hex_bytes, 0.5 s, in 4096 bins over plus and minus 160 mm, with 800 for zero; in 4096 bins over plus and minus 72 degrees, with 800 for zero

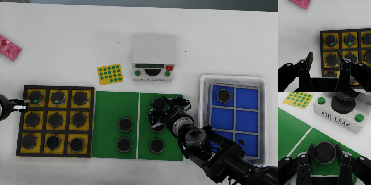R 65 1070 281, -36 71 61, 86 0 51, 46. L -367 975 261, 3 93 37, 100 0 -7, 57. Camera 1101, 0 96 28, 100 0 0

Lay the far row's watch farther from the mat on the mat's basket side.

7D180E82B7FD7FE800A56800800800800800800587
